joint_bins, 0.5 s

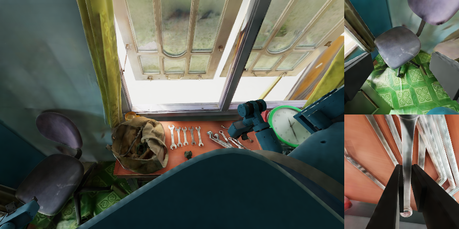R joints 102 -83 106 95 3 -102 0, 278 -618 62, 10 -3 -99, 26 96 -1, 10. L joints -80 -89 105 -100 19 46 -23, 531 429 68, 73 3 -68, 3 -100 -2, 72. Torso joints 403. Base. Head -33 50. Camera 53 -34 874, 54 -34 -77, -54 -84 0

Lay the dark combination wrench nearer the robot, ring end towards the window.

129 74 108 152 76 99 187 0 128 128 128 128 128 128 128 255 128 128 128 128 128 128
